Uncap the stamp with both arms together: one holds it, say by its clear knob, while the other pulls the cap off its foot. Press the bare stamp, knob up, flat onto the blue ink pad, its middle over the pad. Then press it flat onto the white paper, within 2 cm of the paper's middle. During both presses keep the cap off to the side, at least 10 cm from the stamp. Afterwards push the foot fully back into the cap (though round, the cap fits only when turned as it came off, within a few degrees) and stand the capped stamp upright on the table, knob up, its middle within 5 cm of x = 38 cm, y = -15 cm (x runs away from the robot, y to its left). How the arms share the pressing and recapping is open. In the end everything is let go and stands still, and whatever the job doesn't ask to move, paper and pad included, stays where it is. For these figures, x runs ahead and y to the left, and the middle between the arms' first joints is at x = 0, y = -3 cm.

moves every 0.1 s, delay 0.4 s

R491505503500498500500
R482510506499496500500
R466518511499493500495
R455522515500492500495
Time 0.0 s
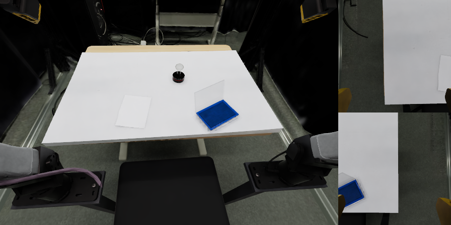C553 R594538353497587549600500506094 L416539341495588547600502507094

R445530517498490499492
R440534519498490499494
R437538521497490499492
R437539521497490499494
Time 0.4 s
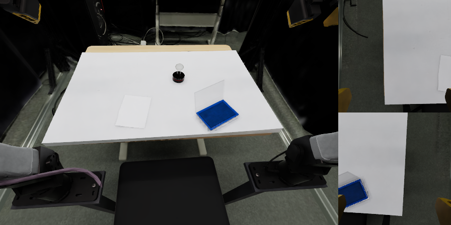C553 R586543356493588547599500514091 L416539341495588547600502507094

R436538521497490499492
R436538520497489499494
R435538520497488499492
R434537521498488499494
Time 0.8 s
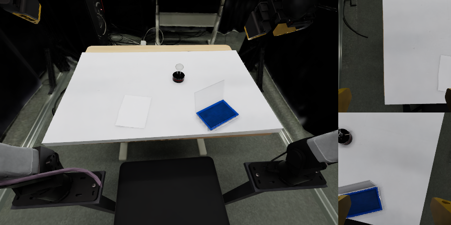C553 R564555363485589543595500531081 L416539341495588547600502507094

R433534523499487499492
R432528526501487501495
R444526526502490502500
R456527524502493502500
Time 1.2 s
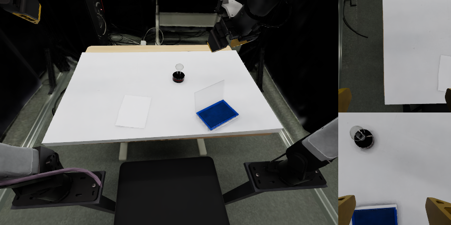C553 R542570369481591536589501546071 L416539341495588547600502507094

R471520519503496502500
R478513516503497503500
R485501510503497503500
R488495507503498502500
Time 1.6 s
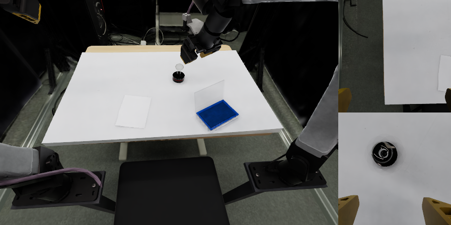C553 R522587376479593529583501556065 L416539341495588547600502507094

R489492506503498503500
R489492506503498503500
R489492506503498503500
R489492506503498503500
